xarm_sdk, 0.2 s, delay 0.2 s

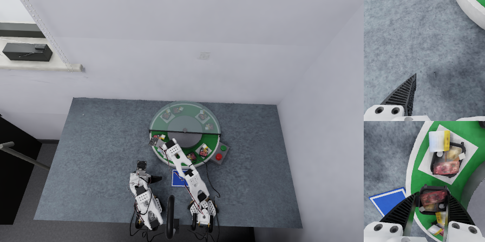R 213 31 65, 2 -2 -100, 94 -34 2, 36. L 126 173 40, 56 28 -78, 9 -96 -28, 113. Camera -82 -7 974, 46 0 -89, 4 -100 2
right.set_servo_cartesian([212.8, 31.0, 65.0, 178.8, 0.6, 70.3])
right.set_gripper_position(268)
left.set_servo_cartesian([125.6, 172.8, 40.2, -160.5, -34.3, -6.0])
left.set_gripper_position(850)

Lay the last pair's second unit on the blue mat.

right.set_servo_cartesian([214.6, 29.2, 67.9, 178.5, 0.0, 70.1])
right.set_gripper_position(176)
